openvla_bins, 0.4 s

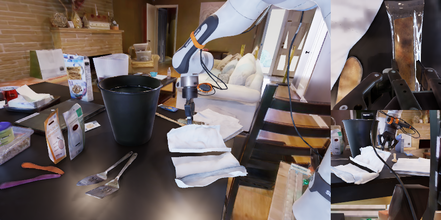R 123 56 868, 3 100 7, -32 8 -94, 29. Camera 481, 3 -91 -41

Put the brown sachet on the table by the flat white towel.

125 152 132 128 129 127 1
